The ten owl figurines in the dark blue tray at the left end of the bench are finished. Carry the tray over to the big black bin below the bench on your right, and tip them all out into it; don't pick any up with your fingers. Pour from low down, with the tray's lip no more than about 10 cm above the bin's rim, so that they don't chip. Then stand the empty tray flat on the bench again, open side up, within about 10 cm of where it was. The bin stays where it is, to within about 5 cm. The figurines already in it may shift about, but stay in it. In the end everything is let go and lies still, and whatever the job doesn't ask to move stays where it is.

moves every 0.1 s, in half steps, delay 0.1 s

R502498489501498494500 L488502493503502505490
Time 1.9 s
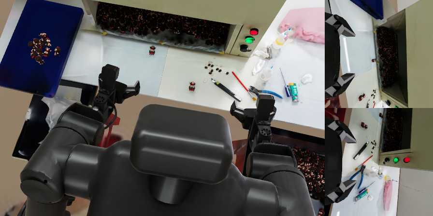C573 R580754334506559581600497495107e564710206 L466754357527557578595499467107e425711235

R502496481501498487500 L476502485507502511490
R502492463501496479500 L454508470509504521492
R503488450504494472500e557450444 L438508461515506527500e431446467
R503488434504492464500e569432433 L418512449518508535500e423430460
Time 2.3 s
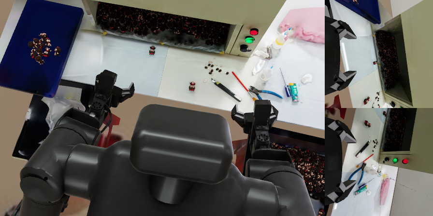C573 R581752329513555582599484496107e567706201 L460754354523554581593511466097e420706230

R502490421502490456500 L406520440518508541500
R499490416500490457500 L400524439518508543500
R499488416500490457500 L399522443520510543500
R502486418502490456500 L396522448520508543500
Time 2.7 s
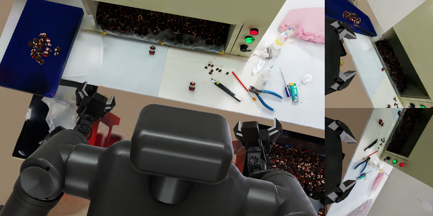C573 R583748315525546585588453500107e577691188 L441756344514544588583543465097e408693223

R501490416502490456500 L394524450520508543500
R503492413502490454500 L394524461521508545500
R503492413500490455500 L392524467521508545500
R505490415500492457500 L393524480522508542500
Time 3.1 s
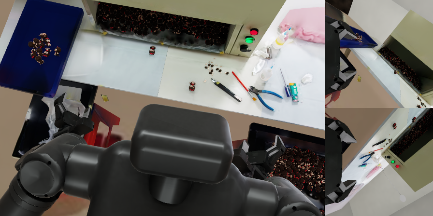C573 R585743299533532589566425502107e581677180 L420759335507532595563572471097e401685222

R505490415502492456500 L390528486522508544500
R505490415502492454500 L389528499522508544500
R505490415502492454500 L388528505522508542500
R508490418500492457500 L392526513522508542500
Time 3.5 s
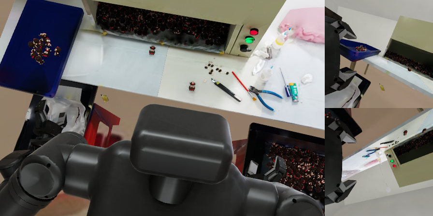C573 R586738282536515592537407501107e582666176 L398764333506516598535592483097e397687230

R508490420500492457500 L397528516520508541500
R509490432502494463500 L413524516518508533500
R508494445500496471500 L427520515515506527500
R506496464499498480500 L452516513508502519500
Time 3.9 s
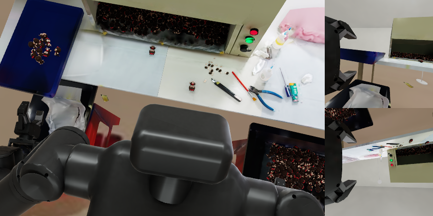C573 R588736269534504594511401500107e580660174 L380768334509505600510599495097e394693243

R504500474499498488500 L470510511505502511500
R503500487 L489504505503502505500
R501502496 L495500505
hold
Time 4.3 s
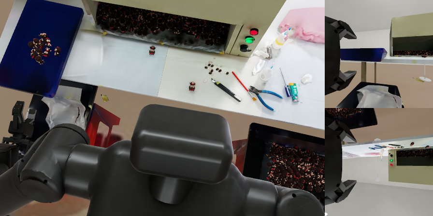C573 R588735264532500595501400500107e579659173 L373770336510501599500600499097e395697252

hold
hold
L502500518500500500489
L502500534500500500489
L504498561502502500492
